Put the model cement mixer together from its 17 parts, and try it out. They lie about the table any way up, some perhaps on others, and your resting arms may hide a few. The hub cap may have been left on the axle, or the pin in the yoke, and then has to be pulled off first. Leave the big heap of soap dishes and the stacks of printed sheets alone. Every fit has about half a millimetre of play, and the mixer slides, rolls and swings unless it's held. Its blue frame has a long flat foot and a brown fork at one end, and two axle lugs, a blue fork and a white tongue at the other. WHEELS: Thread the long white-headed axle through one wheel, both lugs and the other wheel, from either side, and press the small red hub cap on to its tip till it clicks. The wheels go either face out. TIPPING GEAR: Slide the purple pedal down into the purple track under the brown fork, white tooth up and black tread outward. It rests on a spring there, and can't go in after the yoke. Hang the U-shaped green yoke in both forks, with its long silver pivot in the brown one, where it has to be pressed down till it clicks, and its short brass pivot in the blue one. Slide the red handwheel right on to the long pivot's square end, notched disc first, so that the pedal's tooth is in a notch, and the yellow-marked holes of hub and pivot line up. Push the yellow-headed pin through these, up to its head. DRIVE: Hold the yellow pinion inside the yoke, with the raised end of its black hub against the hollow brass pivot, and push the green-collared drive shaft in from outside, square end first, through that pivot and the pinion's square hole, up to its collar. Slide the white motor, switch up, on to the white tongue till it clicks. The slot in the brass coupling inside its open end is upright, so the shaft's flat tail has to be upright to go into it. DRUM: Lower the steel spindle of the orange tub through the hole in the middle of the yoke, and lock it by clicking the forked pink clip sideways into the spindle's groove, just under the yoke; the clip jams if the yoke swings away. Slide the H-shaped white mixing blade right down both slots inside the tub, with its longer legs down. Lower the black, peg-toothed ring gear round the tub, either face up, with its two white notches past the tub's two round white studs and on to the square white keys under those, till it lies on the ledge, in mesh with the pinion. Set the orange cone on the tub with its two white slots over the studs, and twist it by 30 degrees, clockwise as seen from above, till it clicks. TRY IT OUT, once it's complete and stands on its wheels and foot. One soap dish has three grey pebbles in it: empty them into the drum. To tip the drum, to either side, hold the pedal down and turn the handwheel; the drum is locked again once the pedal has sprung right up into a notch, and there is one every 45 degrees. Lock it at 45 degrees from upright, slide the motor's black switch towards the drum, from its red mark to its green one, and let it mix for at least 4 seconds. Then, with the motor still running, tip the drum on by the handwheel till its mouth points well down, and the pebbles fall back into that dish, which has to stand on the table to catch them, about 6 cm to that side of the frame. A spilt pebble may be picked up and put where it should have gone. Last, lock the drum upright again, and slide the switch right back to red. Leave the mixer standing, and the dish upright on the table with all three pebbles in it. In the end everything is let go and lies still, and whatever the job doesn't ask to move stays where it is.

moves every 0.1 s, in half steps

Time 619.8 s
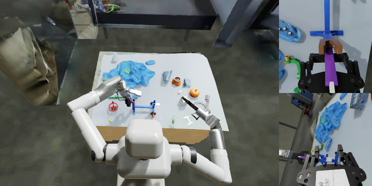C560 R584758383444519581551584516040e614748251 L476785389525597498494500400064e404703337

L486498498
L487500496
L494500497
hold
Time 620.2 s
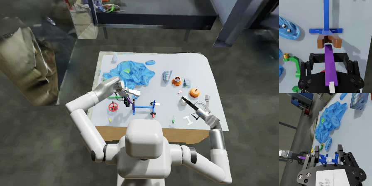C560 R584758383444519581551584516040e614748251 L474785389526597498495499400064e403703336

hold
hold
L511504500499500501490
L525510499499500504490
L521508498
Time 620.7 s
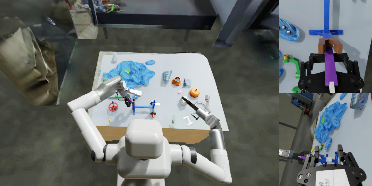C560 R584758383444519581551584516040e614748251 L476786389524597498495499400064e404703338

L510510498
L501512501
L501514499
L501516499
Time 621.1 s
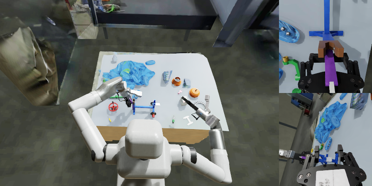C560 R584758383444519581551584516040e614748251 L477788389524597498495499400064e405704338

L501516499
L501516499
L503516500
L501516499
